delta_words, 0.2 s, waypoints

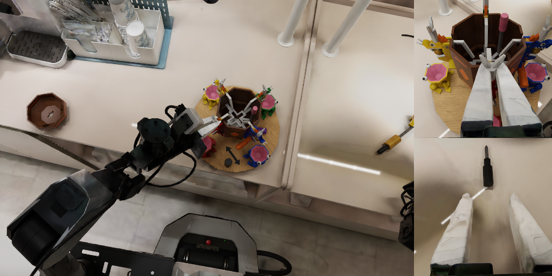R 624 900 118, 63 61 49, 61 0 -79, 34. L 16 724 250, 77 34 54, 57 1 -82, 10. Camera 935, 0 96 28, 100 0 0

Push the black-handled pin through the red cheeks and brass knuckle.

R right 6 down 6 away 5 tipright 1 open 1 L right 0 close 10
